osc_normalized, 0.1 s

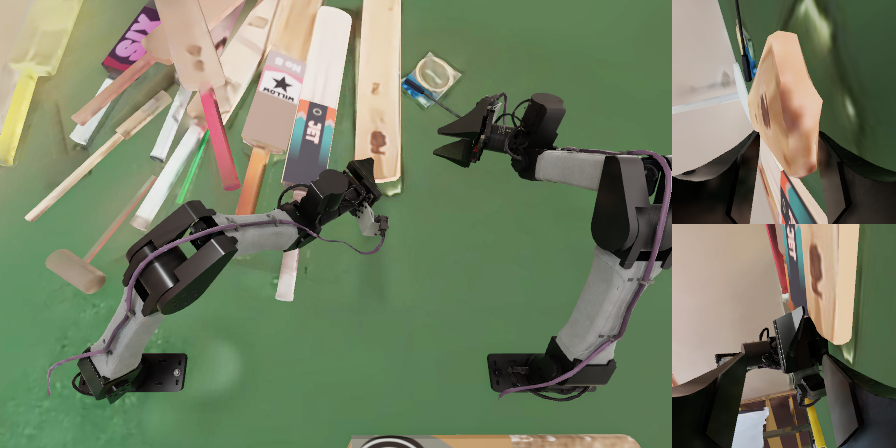R 478 -232 90, 33 93 -16, -16 -11 -98, 63. L 436 -69 29, 58 -73 -36, -21 29 -93, 46. Camera 61 3 731, 33 0 -95, 0 -100 0

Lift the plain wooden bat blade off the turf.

[0.000, 0.000, 0.000, 0.000, 0.000, 0.000, -0.43, 0.005, 0.011, 0.004, 0.000, -0.002, 0.023, -0.05]
